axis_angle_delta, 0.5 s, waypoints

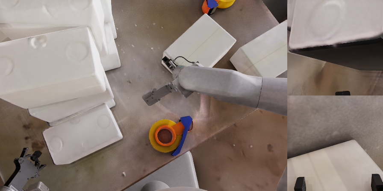R 470 -131 84, 42 0 -91, 77 52 36, 71. L 260 369 109, 71 -44 -55, -69 -35 -63, 0. Camera 190 29 997, 22 -4 -98, -19 -98 0

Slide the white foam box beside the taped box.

right position: 6.6 -6.8 -0.1; rotation: -0.03 -0.61 -0.79 13.6
left position: -0.1 -0.7 -0.1; rotation: 0.89 -0.36 0.27 8.6
